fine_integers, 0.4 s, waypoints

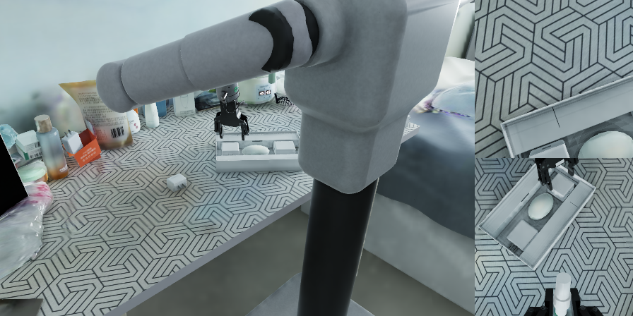R 360 -280 234, 4 56 -83, 100 -6 0, 16. L 380 -30 72, 14 -23 -96, -85 -53 1, 56. Camera -370 643 613, 63 -58 -52, -68 -74 0
35996,-28011,23418,-19486,-18286,-6011,1640,37966,-3023,7163,26131,-14411,3551,5585

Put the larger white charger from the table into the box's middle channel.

35996,-27995,23425,-19488,-18281,-6012,124,37193,-3594,8258,21753,-21050,1688,5550
